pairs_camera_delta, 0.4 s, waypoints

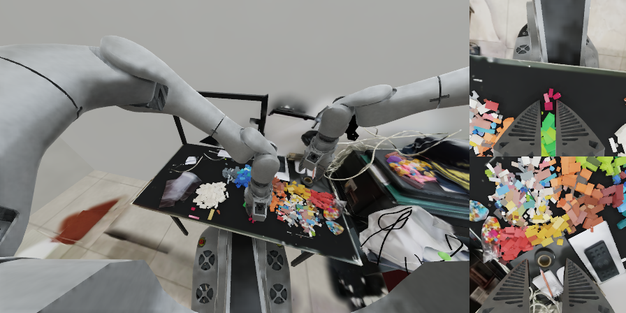R 357 84 634, 16 63 76, -69 -48 54, 69. L 89 256 583, 1 75 66, -99 -8 10, 27. Base. Camera 597, -1 -75 -67

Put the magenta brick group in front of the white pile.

R: grip=+2 | L: position x=+0 y=-1 z=+3 rotation rx=+0.1 ry=-0.1 rz=-0.1 grip=-6 | base forward=+0 left=+0 turn_left=+0.0
